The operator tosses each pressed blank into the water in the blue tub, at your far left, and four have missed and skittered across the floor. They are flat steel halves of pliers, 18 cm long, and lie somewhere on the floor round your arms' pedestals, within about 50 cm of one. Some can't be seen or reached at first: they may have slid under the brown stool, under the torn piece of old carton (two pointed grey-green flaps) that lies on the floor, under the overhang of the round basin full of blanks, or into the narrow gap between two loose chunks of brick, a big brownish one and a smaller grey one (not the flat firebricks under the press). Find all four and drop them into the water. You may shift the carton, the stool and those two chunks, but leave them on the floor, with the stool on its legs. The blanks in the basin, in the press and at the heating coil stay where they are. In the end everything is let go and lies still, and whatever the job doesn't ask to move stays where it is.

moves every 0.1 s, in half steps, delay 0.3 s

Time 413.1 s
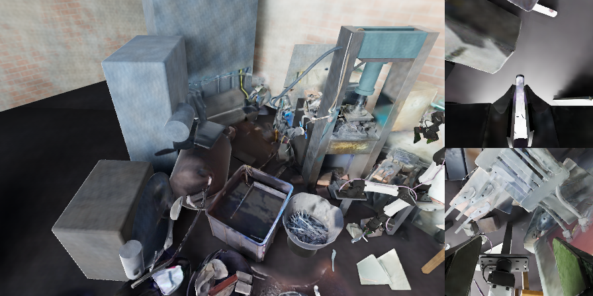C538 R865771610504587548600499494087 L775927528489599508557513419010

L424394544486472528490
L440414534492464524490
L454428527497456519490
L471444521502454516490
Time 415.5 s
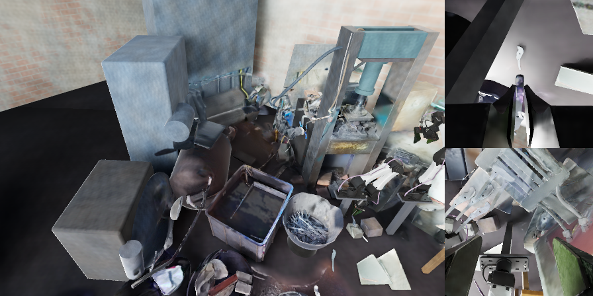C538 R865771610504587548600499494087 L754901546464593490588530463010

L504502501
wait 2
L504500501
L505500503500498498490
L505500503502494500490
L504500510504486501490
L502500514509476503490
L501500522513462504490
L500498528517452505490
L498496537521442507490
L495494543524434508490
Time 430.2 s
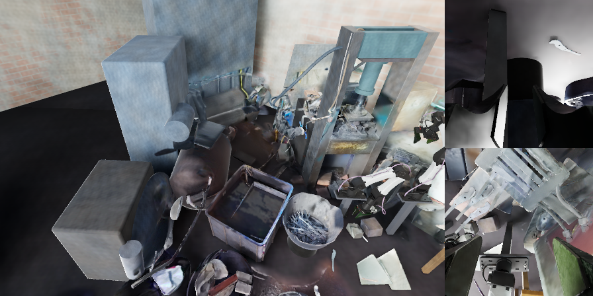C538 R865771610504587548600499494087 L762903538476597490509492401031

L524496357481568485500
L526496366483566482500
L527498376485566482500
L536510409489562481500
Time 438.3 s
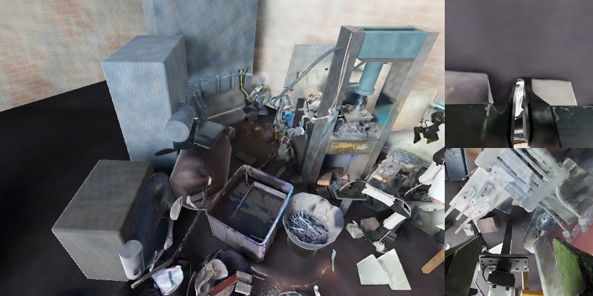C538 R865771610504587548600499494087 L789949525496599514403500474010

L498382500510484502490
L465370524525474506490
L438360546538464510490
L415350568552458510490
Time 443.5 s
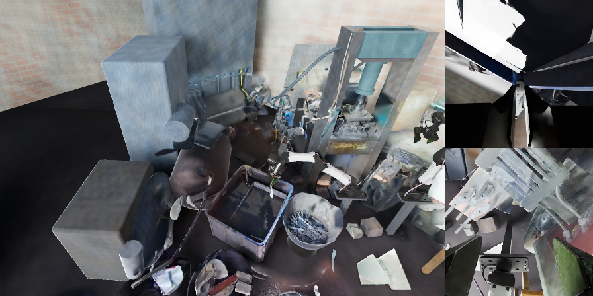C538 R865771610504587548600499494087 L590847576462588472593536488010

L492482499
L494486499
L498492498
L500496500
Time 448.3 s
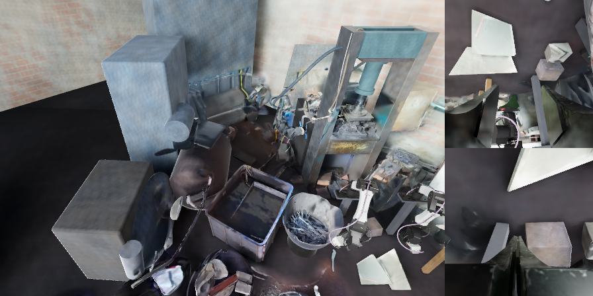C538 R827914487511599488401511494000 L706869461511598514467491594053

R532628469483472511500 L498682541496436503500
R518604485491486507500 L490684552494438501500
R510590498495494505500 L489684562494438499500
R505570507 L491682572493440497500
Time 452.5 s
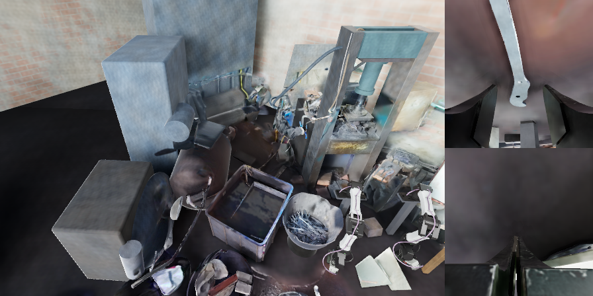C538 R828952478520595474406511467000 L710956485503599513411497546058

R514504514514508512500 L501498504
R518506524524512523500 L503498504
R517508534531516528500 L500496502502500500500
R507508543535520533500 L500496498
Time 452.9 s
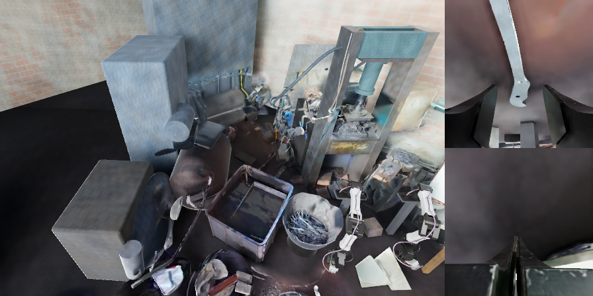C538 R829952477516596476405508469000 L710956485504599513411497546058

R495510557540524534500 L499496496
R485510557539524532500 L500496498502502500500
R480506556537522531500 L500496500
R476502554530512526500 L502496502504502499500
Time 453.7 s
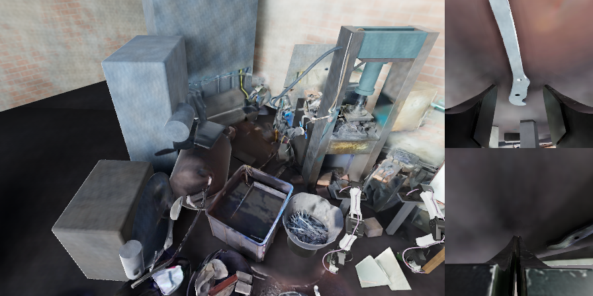C538 R829955484489599498403489480000 L710956486504599514411497546058

R473494537514488514500 L505500507506502497500
R471492535512484514500 L507500507506502497500
R467492537513484516500 L507502509508502497500
R460490541513482520500 L508504511508502497500
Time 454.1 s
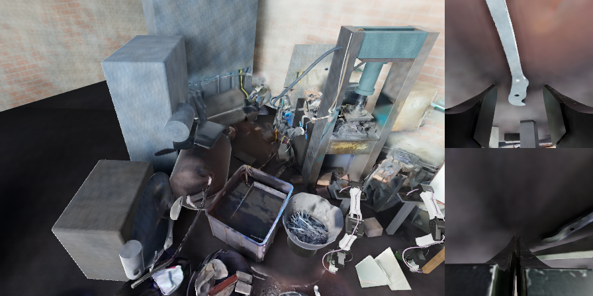C538 R827954486485599499403485479000 L710956486504599513411497546058

R454490542514480522500 L508504511506502497500
R448490543514480522500 L508504515506502497500
R444492543514478522500 L508504515506502497500
R440492544511476519500 L508506513506502497500
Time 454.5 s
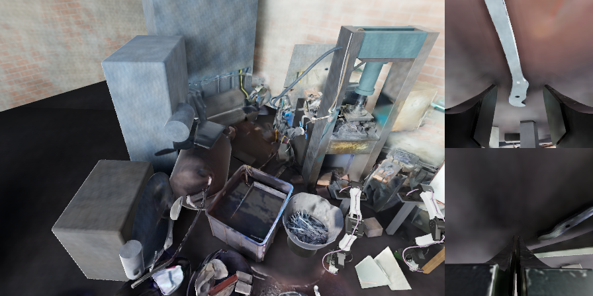C538 R825954487480598500406481473000 L710956485504599514411497546058

R437492540510474515500 L508506513506502497500
R433492539510472511500 L508506513506502497500
R434494532507470509500 L508508513
R435496526507468509500 L508508513
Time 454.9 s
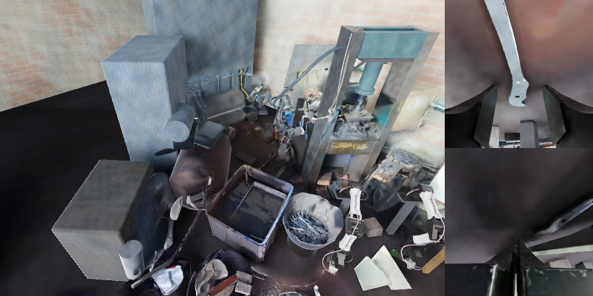C538 R819953491475597499409476465000 L710956485504599514411497546058

R439496522507466507500 L508508513
R438496518505466507500 L508508513
R440494515505466505500 L508508513
R441494511505466505500 L508510513
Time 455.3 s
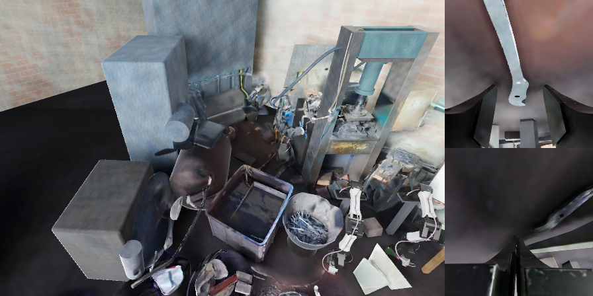C538 R810953495473596499413475457000 L710956485504599516411497546058

R442496507505466503500 L508510513
R460498502503472504500 L508510513
R464500500502472502500 L508510513
R467502495500474502500 L508510513
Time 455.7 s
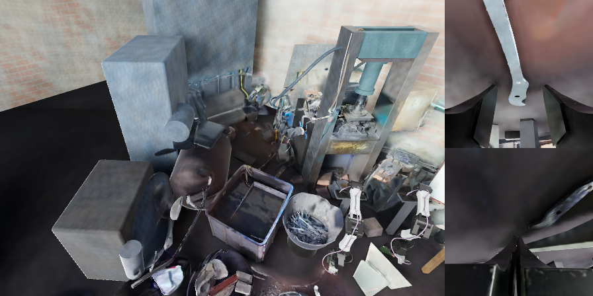C538 R801953498471596497419474447000 L710956485504599516411497546058

R465502495500476500500 L508510513
R464502491498480502500 L508510513
R468502489498480502500 L508510513
R472502488498482502500 L508512513
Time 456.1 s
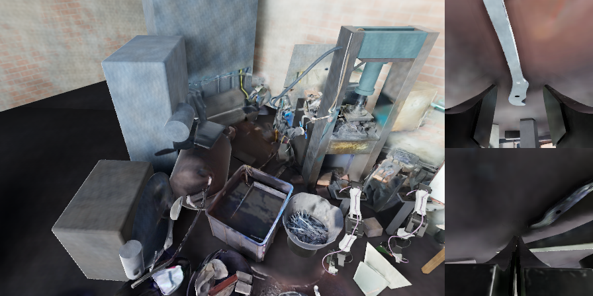C538 R797953500472596496424475440000 L710956485505599516411497546058

R472502486498484502500 L508512513
R469502483496486503500 L508512513
R467502483496486503500 L508512513
R471502482496488503500 L508512513
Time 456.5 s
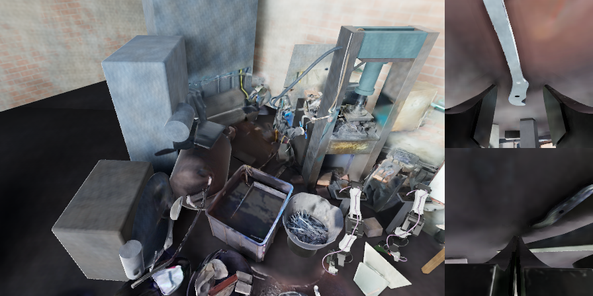C538 R795954501473596496428477435000 L710956485505599516411497546058

R477502481496488503500 L508512513
R483500480496490503500 L508512513
R485500480494492503500 L508512513
R483500480494494503500 L508512513
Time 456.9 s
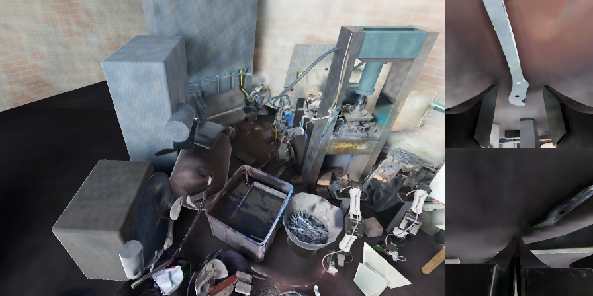C538 R793954501473596496429477433000 L710956485505599516411497546058

R483500480494494503500 L508512513
R483498480494494503500 L508512513
R487498484494496503500 L508512513
R492498485 L508512513
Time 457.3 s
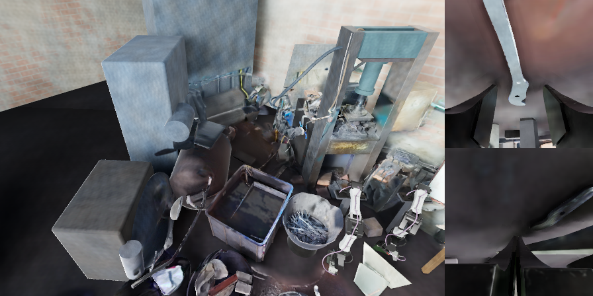C538 R793954501473596495430477432000 L710956485505599516411497546058

R492498485 L508512513
R494498489 L508512513
R497498492 L508512513
R497498494 L508512513
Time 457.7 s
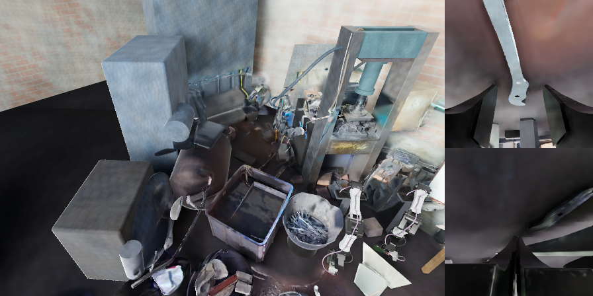C538 R792954500472596494432476431000 L710956485505599516411497546058

L508512513
L508512513
L508512513
L508512513
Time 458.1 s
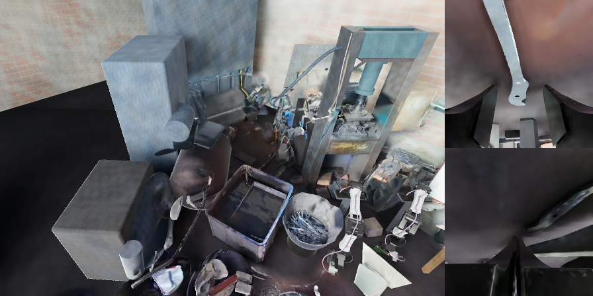C538 R791954499471596493432474431000 L710956485505599516411497546058

R509496503500504498500 L508510513
R519494505 L508508513
R528482510497516492500 L508508513500502500460
R532470513492528487500 L508508513500502500460
R528454522491540479500 L504508514500502502460
R513442520488548478500 L504508510498502502479
R492442526486554476517 L505508507498502502480
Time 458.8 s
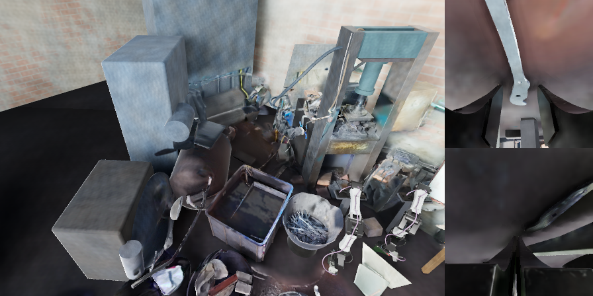C538 R793953500472596492429474435000 L710956486505598517411497546021

R482450539486558472517 L505508507498502502480
R482466551487556468532 L503508508498502502480
R491478560490554461519 L505508507
R498496553492550459529 L503508504
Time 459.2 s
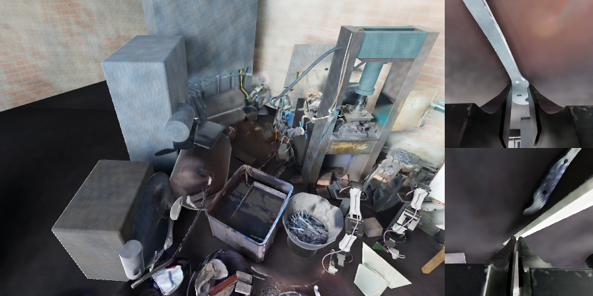C538 R788944500476596486414472457016 L710956486505598517411497546020

R498510539489548457519 L502508502
R505526519488544459529 L497462494
R514534510488542461519 L492418485498498502490
R542540512492536461512 L491384483
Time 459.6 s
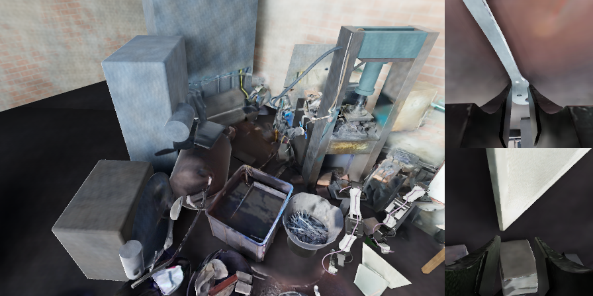C538 R780943509483597484403480484052 L710956486505598517411497546020

R570548519496532460500 L478364447490498504490
R589542529502522461500 L465374404483498507490
R588530531505514465500 L464388400481498507490
R573518525506510471500 L476400400489500506490
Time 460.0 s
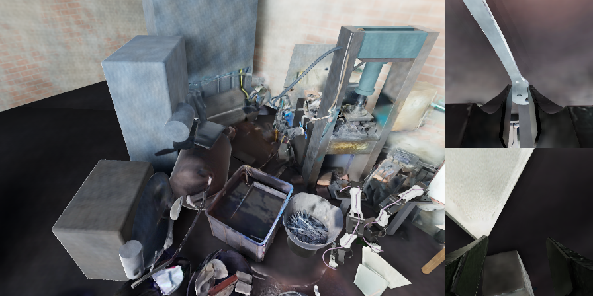C538 R770946506484596477401484503071 L714946496508596525411496546020

R560514521505508477500 L492400412498500502490
R556514520505506479500 L510378405508502499490
R556514522505506479500 L518356382508502499490
R552512520505504481500 L524322367508502499490
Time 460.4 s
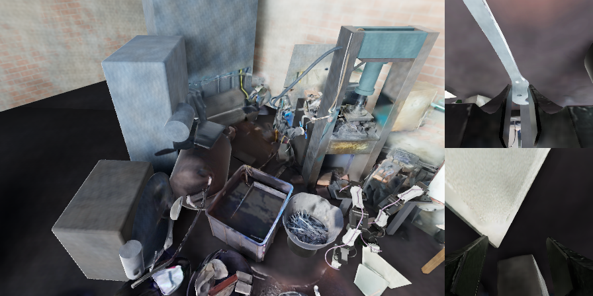C538 R774948507489597477401490507071 L710935485506598518412496547020

R541508518506504485500 L528296368508504499490
R526504510505502491500 L526278397512508498490
R513500504 L525270427516512498490
R509500503 L515264463518514497490
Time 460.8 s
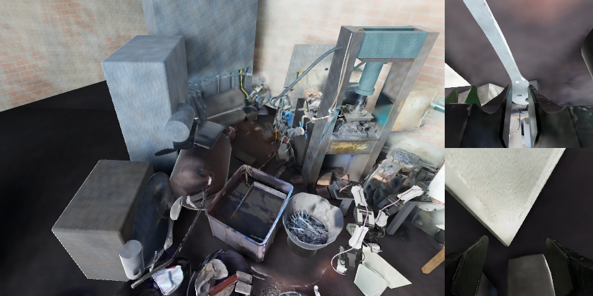C538 R779950509495598478400497509071 L712919468505598521412494547020

R504500501 L506260485518516499490
R504500501 L483262511514520500490
L460264529510522502490
L434280555507526503490
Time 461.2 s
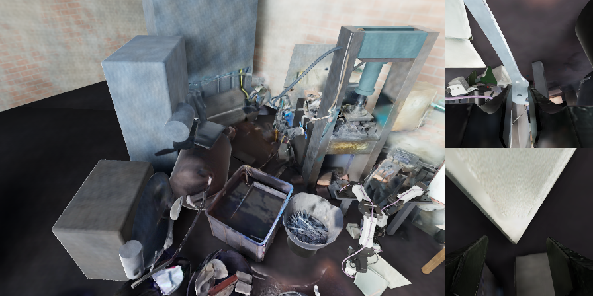C538 R780950510497598479400499510071 L713892459506596527415491551020

L412298583507528505490
L398326611507528507490
L393348620505524509490
L388368625502520512490
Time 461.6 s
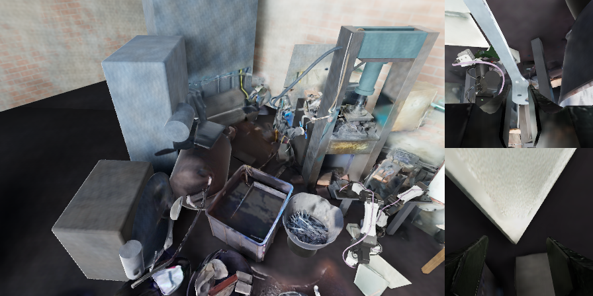C538 R780950510497598479400499510071 L702862464508596527424489564020

L382382624498514514490
L373398621497510519490
L369408620497506521490
L365418618499504522490
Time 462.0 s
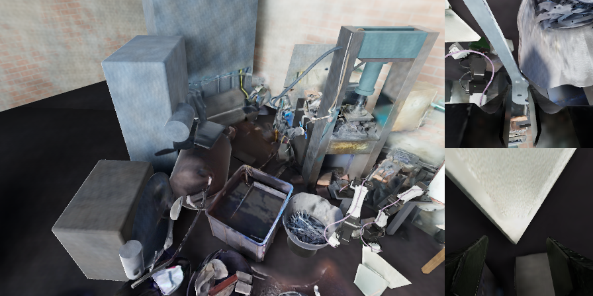C538 R780950510497598479400499510071 L685850480509596527436485575020

L362426617499500522490
L355430612498498527490
L344430603497496531490
L335436599497496535490
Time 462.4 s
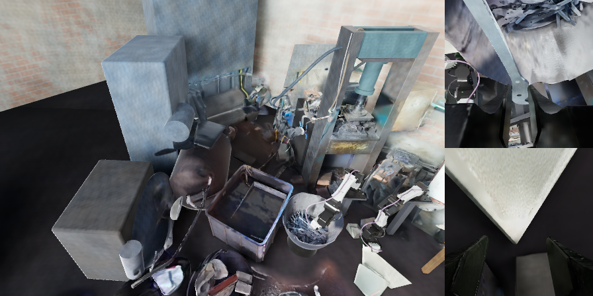C538 R781950510497598479400499510071 L662844502506596527447480582020

L331446599498494537490
L334464603501494534490
L338478606503494532490
L337482608503494534490
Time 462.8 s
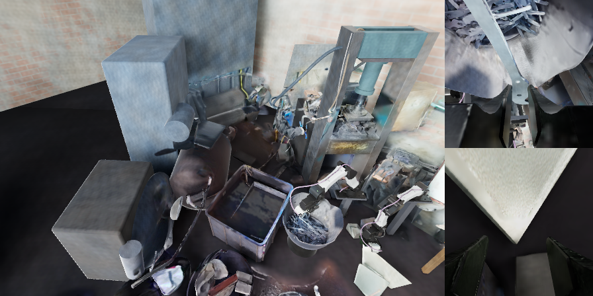C538 R781950510497598479400499510071 L638838519494597525455476586020

L335478611504494536490
L339474608504494540490
L345472607506494542490
L365470594506494540490
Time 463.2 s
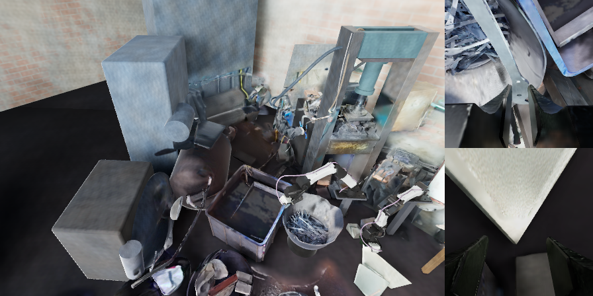C538 R780950510497598479400499510071 L616841537485596525461471588020

L379468582508492537490
L400462560507492533490
L416458543507492529490
L437454524506492525490
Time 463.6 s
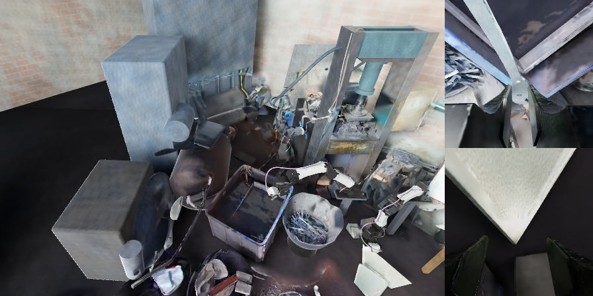C538 R780950510497598479400499510071 L601843551476593526466467588020

L451454512505492521490
L462454506503494520490
L462456504503494518490
L464456504503496518490
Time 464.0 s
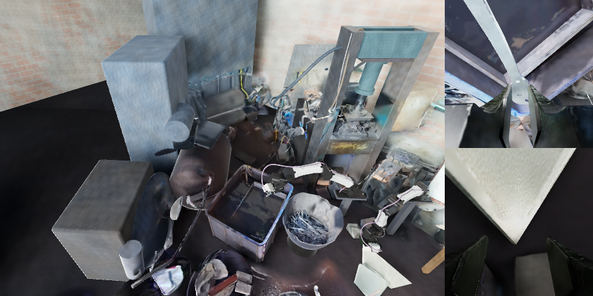C538 R780950510497598479400499510071 L595844556471592526466464587020

L464456504503496518490
L470462505502496516490
L479470505502498512490
L486474504502500510490
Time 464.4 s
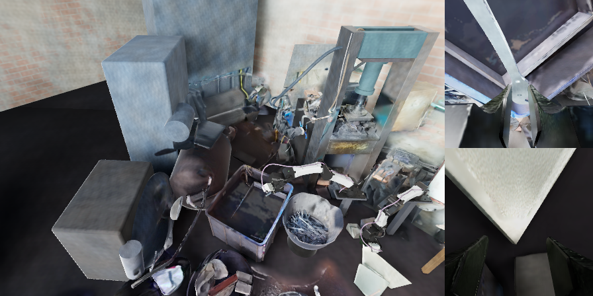C538 R780950510497598479400499510071 L593842556468591526466463587020

L490476504501500508490
L494476503501500506490
L498478502
L500480502
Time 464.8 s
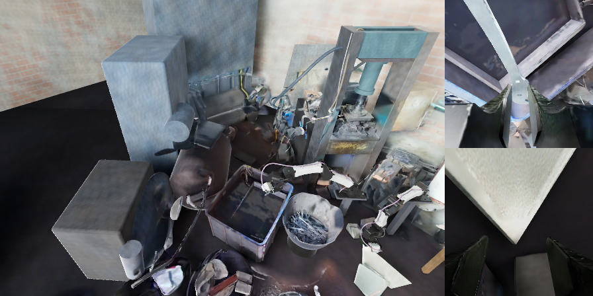C538 R780950510497598479400499510071 L591841556464590526466462586020

L500480502
L500482500
L500484500
L502492500
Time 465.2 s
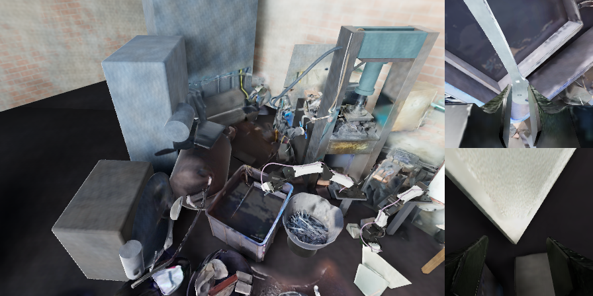C538 R780950510497598479400499510071 L591841557464589527467461586020

hold
L504506499
L504508499
L504508499
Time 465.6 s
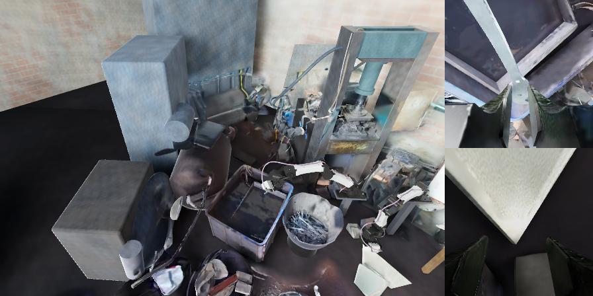C538 R780950510497598479400499510071 L590838557462589527468460586020

L504508499
L504508499
L504508499
L504508499
L504508499
R504510499 L504508499500500498533
R508522499 L504508499500500498533
R508530499 L502506500500500498528
R501532496
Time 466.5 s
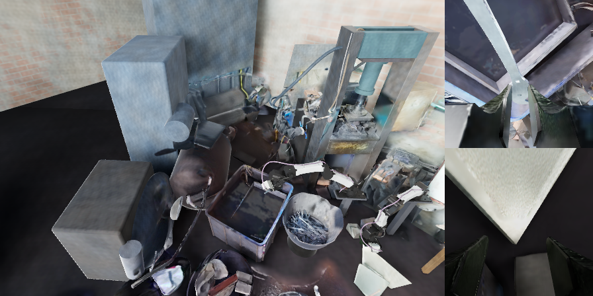C538 R781950510497598479400499510071 L590838557462589527467460586037

R488524490 L509492503500502500500
R482518487 L519482503498504498500
R484512488 L545482515489512496500
R488512490 L561478527481520497500
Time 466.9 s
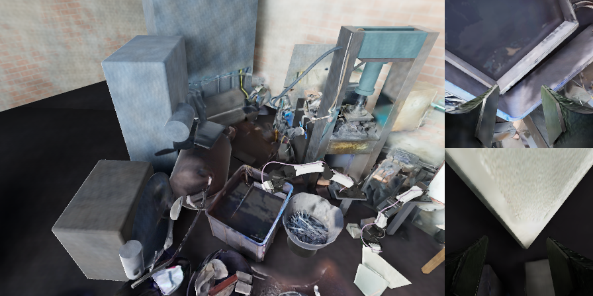C538 R784955511498598480400500510071 L591839557464589527467461586052

R491508491 L592496544467538495500
R491508491 L605514550457552497500
R490504489498500500460 L621538552449564496500
R488502490498500500460 L629552549444570494500
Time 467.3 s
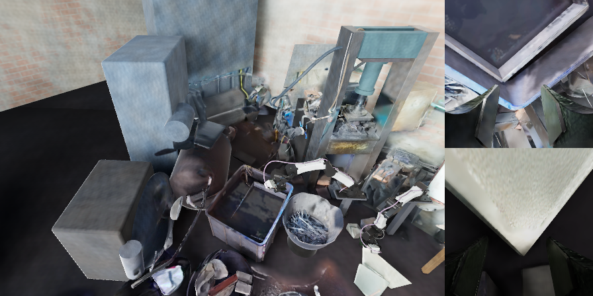C538 R783957511498598480400500510071 L602838562471592525471466590052

R486502490498500502460 L634556540445574496500
R490502489498500500465 L633554534447576500500
R490502489498500502465 L630554526452576501500
R490502489496500503465 L625554521456578503500
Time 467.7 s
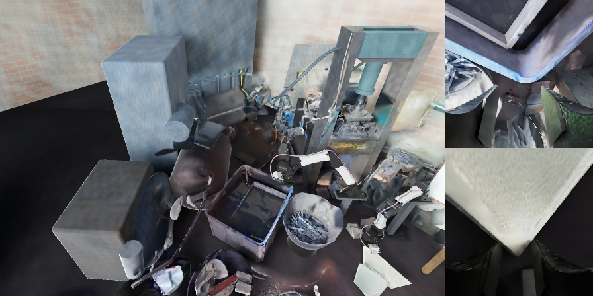C538 R783957511498598480400500510035 L627845576487598513503487599052

R491502491 L624558515458578503500
R493502491 L627562511460578502500
R493494491498500502490 L630564504464578500500
R493488491502500502490 L627566498465578499500
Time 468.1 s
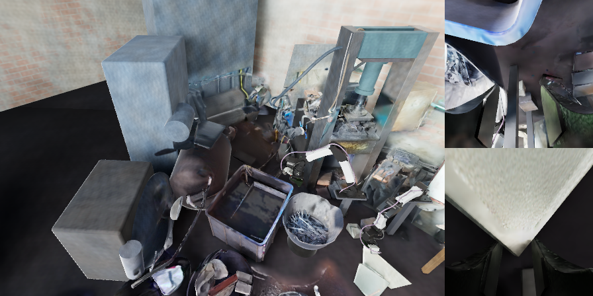C538 R783957511498598481400500510035 L653855585494600498542504590052

R493474491507500503490 L618564492469574499500
R493462491509500505490 L612562489473572498500
R490450487511500504490 L597556485477566497500
R484440486511502504490 L588554480479560497500
